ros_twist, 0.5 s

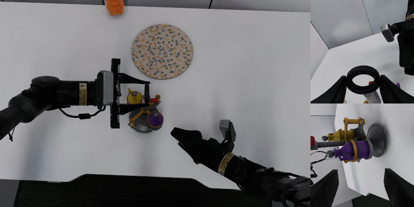R 261 -88 110, 50 76 -42, -23 -35 -91, 60. L 347 9 202, 11 -96 -25, -94 -2 -34, 45. Camera 104 -28 872, 31 1 -95, 4 -100 0

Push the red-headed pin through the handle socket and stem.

right_twist: {linear: {x: 0.000, y: 0.000, z: 0.000}, angular: {x: 0.00, y: 0.00, z: 0.00}}
right_gripper: {position: 0.060}
left_twist: {linear: {x: 0.003, y: 0.001, z: 0.012}, angular: {x: -0.01, y: -0.01, z: -0.01}}
left_gripper: {position: 0.000}
